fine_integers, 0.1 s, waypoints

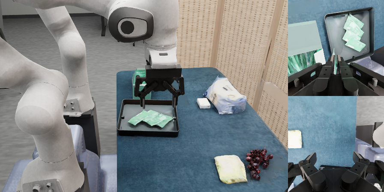R 330 -251 303, 0 1 -100, -100 2 0, 85. L 360 262 213, -10 -26 -96, -30 -91 28, 7. Camera 225 -927 722, 8 87 -49, 100 -9 -1
33033,-25071,30340,-21958,22420,155,8495,35970,26238,21251,28284,-4588,-829,684

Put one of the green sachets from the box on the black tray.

33033,-25071,30341,-21958,22420,155,8495,36290,22576,20539,27343,-4724,-1123,0
